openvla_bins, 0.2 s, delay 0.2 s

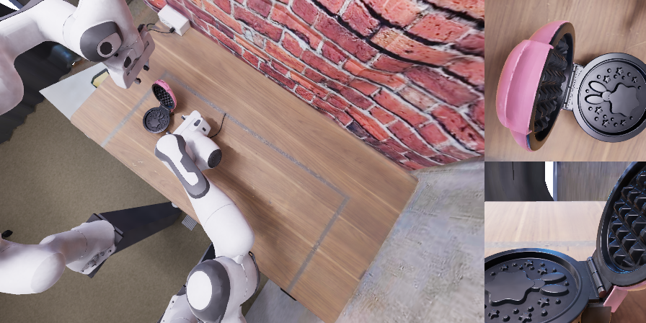R -278 -151 841, -66 -50 56, 65 -75 9, 77. L -362 -316 714, -13 29 95, -33 89 -31, 51. Camera 899, 0 -14 -99

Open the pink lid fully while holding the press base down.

131 130 125 128 128 128 255 128 128 128 128 128 128 172
